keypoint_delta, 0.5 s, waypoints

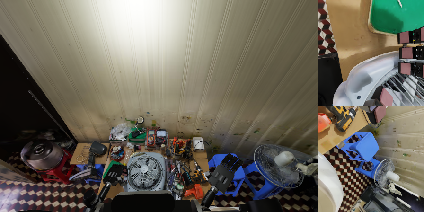R 414 1124 415, -5 37 93, 100 2 5, 117, tips -37 85 167, 68 210 227, 65 238 202, 64 257 170. L -304 1393 464, 92 32 21, 37 -59 -72, 64, tips -25 -97 159, -19 -161 173, -21 -184 149, -27 -202 121. Camera 1521, -1 73 69, 100 1 0

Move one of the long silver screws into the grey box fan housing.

Rt500500500i500500500m499500500r500500500 L500500500503497495499504503t500500501i505493506m503494504r505493505
